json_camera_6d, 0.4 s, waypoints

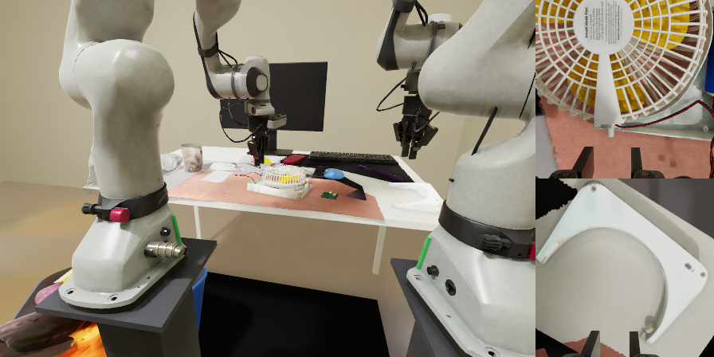R 426 -74 761, 0 95 32, 31 31 -90, 25. L -31 -64 952, 1 94 33, -41 31 -86, 30. Camera 333, 0 -94 -33
{"right": {"position": [0.426, -0.074, 0.761], "rotation": [0.951, -0.101, 0.292, 0.309, 0.308, -0.900], "gripper": 0.025}, "left": {"position": [-0.031, -0.064, 0.952], "rotation": [0.912, 0.130, -0.389, -0.410, 0.306, -0.859], "gripper": 0.030}}

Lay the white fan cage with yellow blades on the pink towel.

{"right": {"position": [0.358, -0.059, 0.748], "rotation": [0.792, -0.198, 0.578, 0.610, 0.261, -0.748], "gripper": 0.025}, "left": {"position": [-0.029, -0.032, 0.970], "rotation": [0.919, 0.131, -0.373, -0.395, 0.306, -0.866], "gripper": 0.030}}
